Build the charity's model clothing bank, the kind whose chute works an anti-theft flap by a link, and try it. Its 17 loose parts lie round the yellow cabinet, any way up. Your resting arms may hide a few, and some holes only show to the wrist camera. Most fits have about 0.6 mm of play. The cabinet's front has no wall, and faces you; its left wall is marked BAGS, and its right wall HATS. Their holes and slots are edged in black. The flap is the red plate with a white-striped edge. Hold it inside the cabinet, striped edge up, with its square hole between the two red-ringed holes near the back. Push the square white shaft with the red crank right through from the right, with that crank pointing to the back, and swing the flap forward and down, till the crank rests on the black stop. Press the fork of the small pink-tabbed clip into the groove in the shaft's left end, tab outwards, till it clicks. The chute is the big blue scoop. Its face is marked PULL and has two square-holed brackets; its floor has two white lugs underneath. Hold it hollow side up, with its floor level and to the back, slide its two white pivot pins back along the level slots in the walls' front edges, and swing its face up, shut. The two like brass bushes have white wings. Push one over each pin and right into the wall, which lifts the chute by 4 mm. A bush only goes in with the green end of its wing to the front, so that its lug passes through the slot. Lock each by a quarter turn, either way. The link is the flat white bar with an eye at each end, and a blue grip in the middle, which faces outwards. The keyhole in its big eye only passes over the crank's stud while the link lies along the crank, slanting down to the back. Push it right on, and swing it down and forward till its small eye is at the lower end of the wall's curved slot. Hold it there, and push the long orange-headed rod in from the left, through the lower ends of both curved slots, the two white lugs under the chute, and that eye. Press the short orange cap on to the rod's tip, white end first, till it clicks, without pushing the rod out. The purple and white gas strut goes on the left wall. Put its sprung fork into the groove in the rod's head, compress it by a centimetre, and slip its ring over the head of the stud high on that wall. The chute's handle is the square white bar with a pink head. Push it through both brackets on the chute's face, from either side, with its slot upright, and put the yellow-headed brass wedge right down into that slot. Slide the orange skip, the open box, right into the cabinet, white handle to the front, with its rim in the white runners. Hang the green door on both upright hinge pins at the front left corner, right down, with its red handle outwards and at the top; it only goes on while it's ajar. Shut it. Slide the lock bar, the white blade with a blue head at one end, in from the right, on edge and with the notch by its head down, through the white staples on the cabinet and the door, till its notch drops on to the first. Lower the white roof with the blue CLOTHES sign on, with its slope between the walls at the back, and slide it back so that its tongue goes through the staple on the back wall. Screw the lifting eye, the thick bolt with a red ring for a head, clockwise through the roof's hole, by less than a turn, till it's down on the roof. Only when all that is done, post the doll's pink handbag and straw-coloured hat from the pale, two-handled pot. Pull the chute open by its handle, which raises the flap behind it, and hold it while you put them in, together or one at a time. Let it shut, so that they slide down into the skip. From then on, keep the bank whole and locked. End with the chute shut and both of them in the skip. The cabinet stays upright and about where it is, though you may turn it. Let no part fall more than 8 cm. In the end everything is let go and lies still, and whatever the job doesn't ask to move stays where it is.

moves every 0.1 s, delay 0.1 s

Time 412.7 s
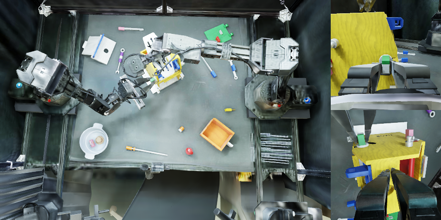C580 R488713335479597513452479585000 L489733326584504554447498584012

R501514500499500497500
R501514500500500497500
R501515499500500497500 L501498501
R501515499499500496500 L501498501
R501515500499500496500
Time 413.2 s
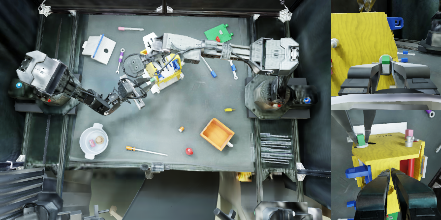C580 R488713335479597513452478585000 L489733326584505553447498584012

R502516500499500496500 L501499502
R502515499499500496500 L501498501
R502516499499500496500 L501498502
R501516500499500496500
R501516499499500496500 L501499502
R501516499499500496500 L500498501
R501516499500500497500
R501516499499500496500 L501498501
R502516499499500496500 L502499501500500499520
R502516500499500496500 L502500501500500499520
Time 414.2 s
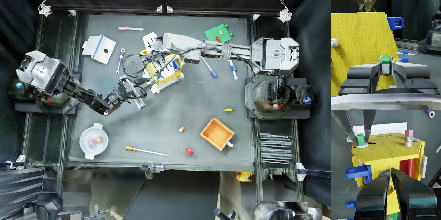C580 R488713335478597513453478585000 L489733326584505554446499584013

R501516499499500496500 L503500500500500499516
R501517499499500496500 L502500499
R502516500499500496500 L502501498
R502516500499500496500
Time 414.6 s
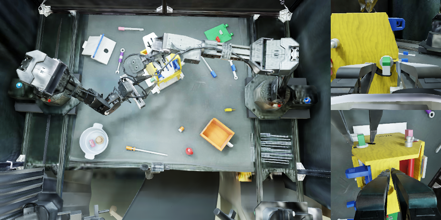C580 R488713335478597513453478585000 L489733326584504554446500584031

R501516499499500496500 L501500498
R501516499499500496500
R501516499499500496500 L501500498
R501516500499500496500 L501500498
R502517500499500496500 L501501498
R501516499499500496500
R501516499499500496500
R501516499499500496500
R502517500499500496500
R501516500499500496500
R501516500499500496500
R501516499499500496500
R501516500499500496500
R501516499499500496500
R501516500499500496500
R502516500499500496500
R502516500499500496500 L496500498
R501515499499500496500 L491500494
R501515499499500496500 L487500492
R501516500499500496500 L485500491
R502516500499500496500 L485498492
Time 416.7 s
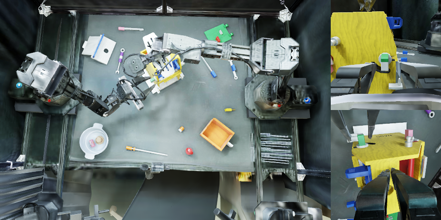C580 R488713335478597513453478585000 L487733324584504554446499584031

R502515500499500496500 L486497494
R501515500499500496500 L488497495
R502515500499500496500 L489498496
R501515499499500496500 L489498496
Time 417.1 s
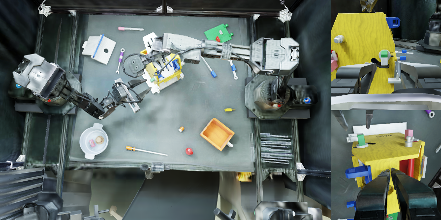C580 R488713335478597513453478585000 L484733322584504554446499584031

R502516499499500496500 L490498496
R502516499499500496500 L490498496
R501515499499500496500 L493499498
R501515499499500496500 L495499499
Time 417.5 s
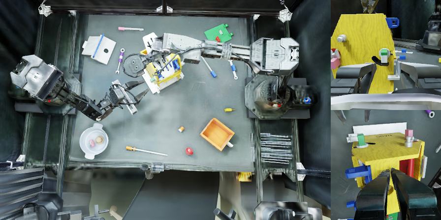C580 R488713335478597513453478585000 L481733320584504554446499584031

R501515499499500496500 L496498501
R502515500499500496500 L497498502
R502516500499500496500 L497499501
R502515499499500496500 L497499501
R501515499499500496500 L497499501
R501515499499500496500 L497499501
R501515499499500496500 L497499501
R501515499499500496500 L497499501
R502515500499500496500 L497499501
R502516499499500496500 L497499501
R501515499499500496500 L498499500
R501515500499500496500 L497499501
R501516499499500496500 L497499501
R501516499499500496500 L497499501
R502516499499500496500 L497499500
R501516499499500496500 L497499501
R501515499499500496500 L497499500
R501515499499500496500 L497498501
R502516499499500496500 L497499501
R502516499499500496500 L497499501
R502517500499500496500 L497499501
R501515499499500496500 L497499500
R501515499499500496500 L497499501
R501503500500500497500 L497499500
R500481500500500499500 L497499501
R500469500 L497499501
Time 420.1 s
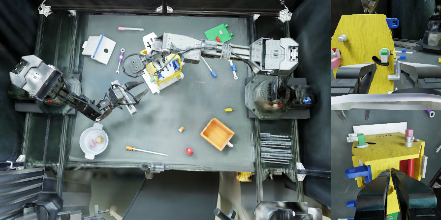C580 R488713335480597513452479585000 L481733320584504554446499584031

R499473500 L497499501
R498487500 L497499501
R497495499 L497499501
R497497500 L497499500
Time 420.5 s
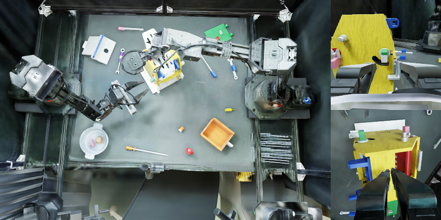C580 R489707335481597513453480586000 L481733320584504554446499584031

R498496500 L497498501
R498496500 L498499500
R498497500 L497499501
R498497499 L497499500
R497496499 L497499501
R498497499 L497499501
R498497499 L497499501
R498496500 L497499501
R498497500 L497500501
R498498499 L497499501
R498498500 L497499501
R498497499 L497499501
R498498500 L497499501
R498497499 L497499501
R497496499 L498499501
R498497500 L498499501
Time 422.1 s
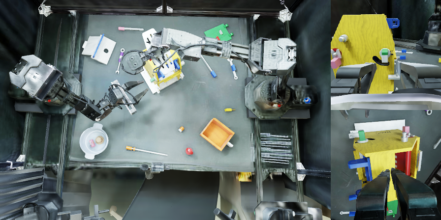C580 R489706335481597513453480586000 L481733320584504554446499584031

R498497500
R498498501
R498498500
R499498499
R498498500
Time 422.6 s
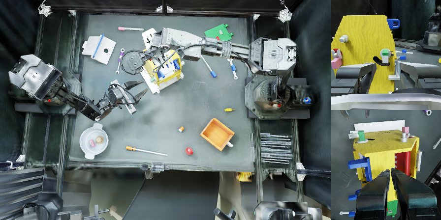C580 R489706335480597513453479586000 L480732320584504554446499584031

R499498500
R499498500
R499500500 L506496488500506502511
R500501500 L513492476500511503511
L520487456503519505507
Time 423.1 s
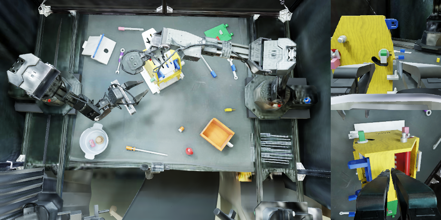C580 R489706335480597513453479586000 L481732318586505551449499586038

L524484442507526507500
R500498486497494502540 L523482431510530507500
R499496476495488505540 L519482429512531507500
R496497457493484508540 L512484427516533507500
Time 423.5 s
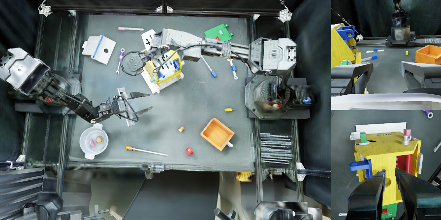C580 R488707333479597510450480584021 L488728299597511524478487597042

R495499442493482510532 L506484426519534506500
R494506431492481509519 L498485427523535504500
R494510430492481509508 L492487426526536503500
R495515434493483508500 L484490430529536501500
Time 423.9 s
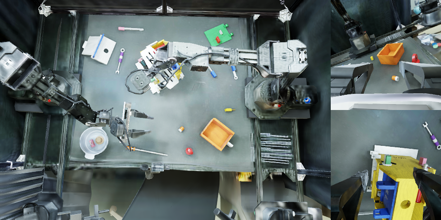C580 R486709315469595496435481574062 L488725274597519486520463591042

R495517435493484508500 L478493434531537499500
R496518437493485508500 L473497441533536498500
R496520436493485508500 L472499448534535496500
R496522438493485508500 L469502457535535494500
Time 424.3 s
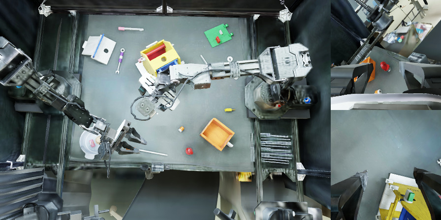C580 R484716294462591483424480562062 L478725252583532455554434552042

R497526438493484508500 L468506465535534493500
R497532441493483507500 L470509476536532491500
R496536442493483507500 L470511482537531490500
R499534452493485506500 L473512491537530490500
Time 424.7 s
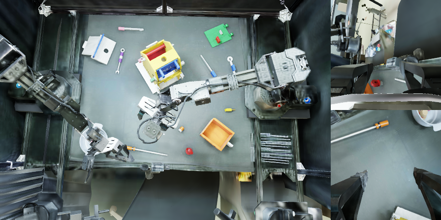C580 R481724274458585468415475547062 L466730242564551442558419492042

R500531462493487505500 L475514497536530490500
R500519478495492502500 L479514505537529489500
R502510488497497500500 L481516510537529489500
R502504493 L486515518538528489500
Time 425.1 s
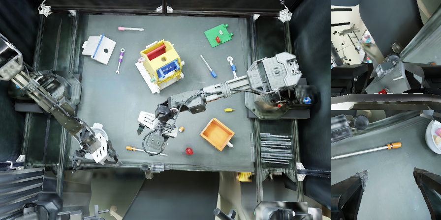C580 R480732264458580457411473536062 L455737243550571449535431437042

R502504494 L488516523539527490500
R503503495 L492515528540526490500
R503503495 L495514531541526490500
R504504494 L498512529535521493500
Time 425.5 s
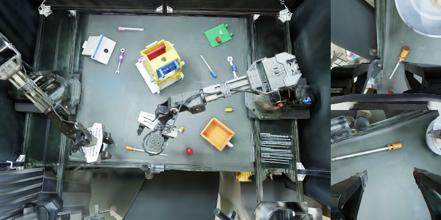C580 R480733263458579457411473537062 L449744252545585472500469405042

R502503495 L500511526529516495500
R503504495 L502508515517509497500
R502501496 L502505506508504499500
R502503496 L502503502503501500500
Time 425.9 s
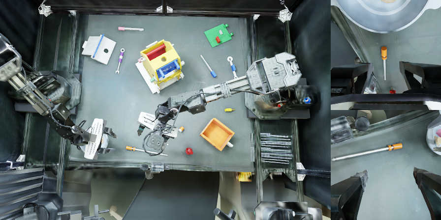C580 R481733263458579456411473537062 L449746260547588489482497402042

R502502496 L501503500
R502502496 L501503500
R502502496 L501503500
R502502496 L502503501
R502502496 L501503500
R502502497
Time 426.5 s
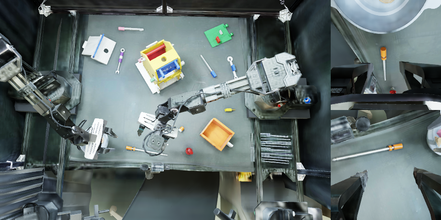C580 R481733263458579456411473537062 L449747260547588490481498402042

R501502498
hold
L501502500
L502499499
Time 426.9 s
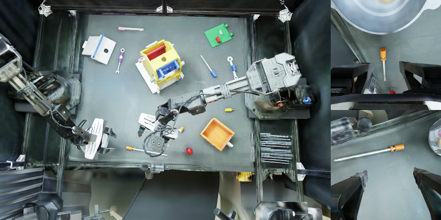C580 R481733262458580456411473536062 L449747260547588490481499402042

L502498499
L502499498
L502499499
L502499499
L502498499
L502498498
L502499499
L501499499
L502499499
L501499499
L501499499
L501499499
R508493508498508500500 L501499499
R516488516496516499500 L502498499
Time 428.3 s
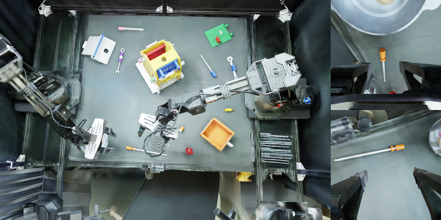C580 R482734262459580456411474537062 L449747261546588490481500402042

R526472528495523501500 L502499499
R533463538494526502500 L501499499
R537460543495525502500 L501499498
R538463547495524501500 L502499499
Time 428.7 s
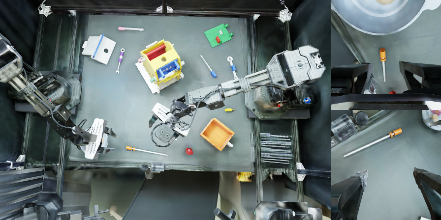C580 R492727271449578463424479561062 L449747261546588490481500402042

R538464549496523501500 L502498499
R539464549496522501500 L501498499
R540467548497521501500 L501499498
R540467547497521500500
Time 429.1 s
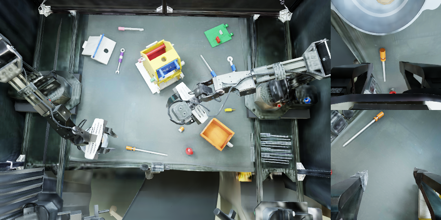C580 R506713286440575473444484581062 L449747261546588491481500402042

R540469547496521499500 L502499499
R540469547496522499500 L501499498
R540470548496523499500 L501499498
R541471547496523499500
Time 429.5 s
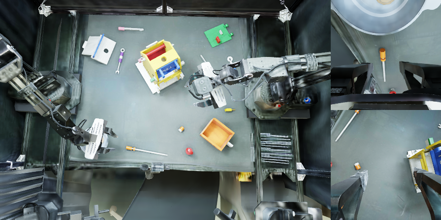C580 R521701301434574485466489593062 L449747261546588491481500402042

R540472547495525498500
R541471547495528498500
R533475540495527498500 L501499499
R525476532496524499500
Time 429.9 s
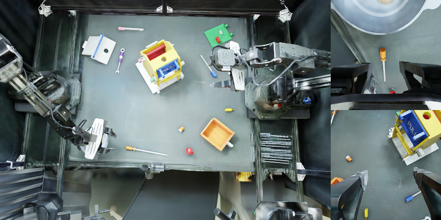C580 R536691317433575500496497600062 L449747260546588490481500402042

R512485520498515499500
R502491511500507500500
R497495507500503500500
R496497506
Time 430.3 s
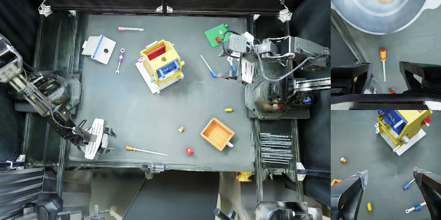C580 R542687322435575508512500599062 L449747260547588490481500402042

R496497505
R496497505
R496497505
R495497504
R496497505
R496497505
R495497505
R495497504
R495498504
R495497505
R496497505
R496498505
R496498505
R495497505
R495497504
R495497504
R495497504
R496498505
R496497505
R495498505
R495497504
R496498504 L506507496
R495497505 L510513494500499500500
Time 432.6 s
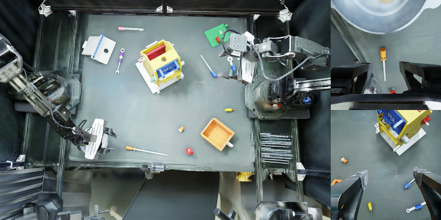C580 R542687322435575507512501599062 L449747260547588490480500402042

R496498505 L512515494
R496498505 L512514497
R495497504 L511511497500498500500
R495498504 L509509498
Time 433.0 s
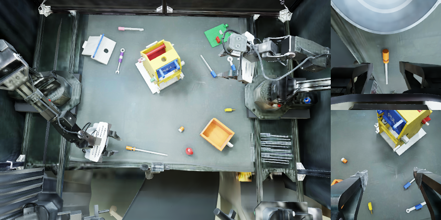C580 R542687322435575507512501599062 L452752258546588491481500402042

R496498504 L507508499
R495497505 L506507499
R495497505 L507506499
R496497505 L507506499500498500500
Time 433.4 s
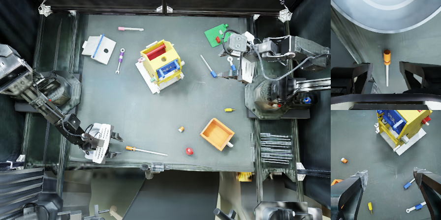C580 R542687322435575507512501599062 L454755256546588491481500402042

R495497505 L505505500
R495497504 L504503501
R495497504 L503501501
R495497505 L502500502
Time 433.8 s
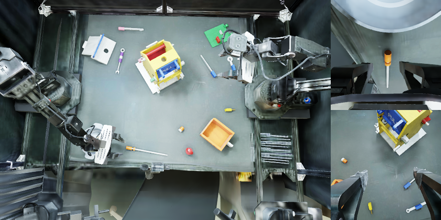C580 R542687322435575507512501599062 L455756256546588492482500402042

R495497506 L501501503
R495498505 L501500502
R495498504 L502500502
R495497504 L502500502
R496497505 L501500502
R495498505
R496497505
R495497504
R496498505
R495497505
R495497505
R496498505
R496498504
R495497505
R496497505
R495497505
R495497505
R495497504
R495497504
R496498505
R496498505
R495497505
R496498505 L501503500
R496498505 L503505499
R495497504 L503507500
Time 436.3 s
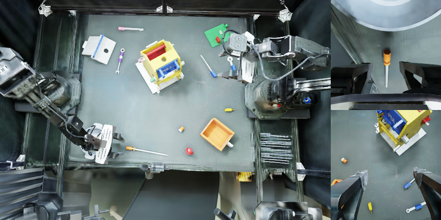C580 R542687322435575507512501599063 L456757256547588492483500401042

R495497505 L504507499
R495497504 L504508499
R496498505 L505506499
R496498504 L506507498
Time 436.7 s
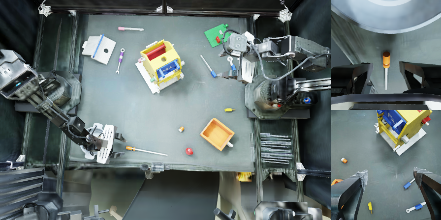C580 R542687322435575507512501599063 L457759256546588492483500401042

R495497505 L506507497
R495498505 L505506497
R496498505 L506505497
R495497505 L507505497
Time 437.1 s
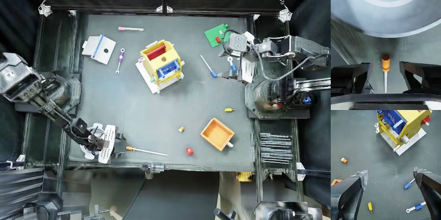C580 R542687322435575507512501599063 L458762257546588492483500401042

R495498504 L507504497
R496497504 L507505496
R496498504 L507505496
R495498505 L506505496
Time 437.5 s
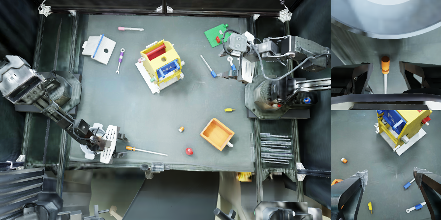C580 R542687322435575507512501599063 L459764257546588492483500401042

R495497505 L506504496
R496498505 L507505496
R496498505 L506504497
R496498504 L504503497
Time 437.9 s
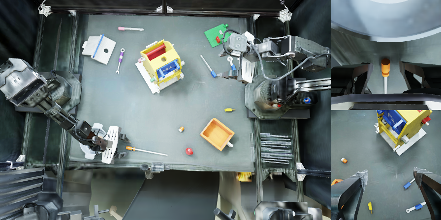C580 R542687322435575507512501599063 L460766256546588492483500401042

R495497505 L503502497
R495497504 L503503497
R496498505 L503504497
R496497505 L500500500
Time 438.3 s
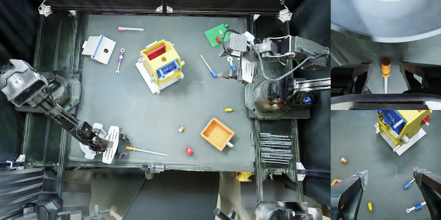C580 R542687322435575507512501599063 L461766256547588492483500401042

R496498505 L500500500
R495498504
R496498505
R496498505 L500500500500500500460
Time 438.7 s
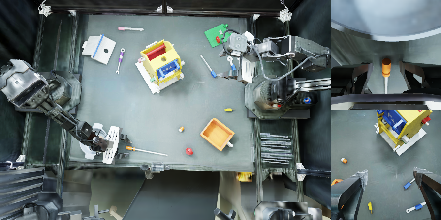C580 R542687322435575507512501599063 L461766256547588492483500401042

R495498505 L500501500500500500460
R496498504 L500500499500500500472
R496498504 L500500500500500500487
R496498505 L500501500501500500487
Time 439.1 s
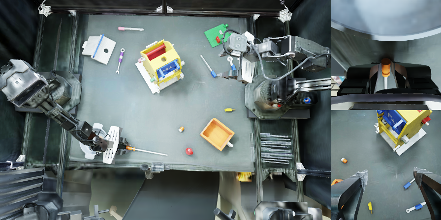C580 R542687322435575507512501599063 L461766256547588492483500401013

R495497505 L500500499500501500487
R495497505
R495497505
R496498505
R496498505
R496497505
R495497505
R495497505
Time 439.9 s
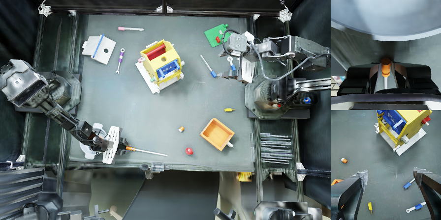C580 R542687322435575507512501599063 L461766256547588491483499401013

R495498504
R495498504
R496498504
R495497505
R496498505
R496498505
R495497504
R495497504
R496498504
R496498505
R496498505
R496498505
R495497504
R495497505
R495497504
R496498505
R495497505
R496498505
R486495502501497497500 L500495500
R477493499501492493500 L500490500
R457493500500486490500 L500481500
R444494504500483488500 L501473499
R436499507499481488500 L501467503498496499490
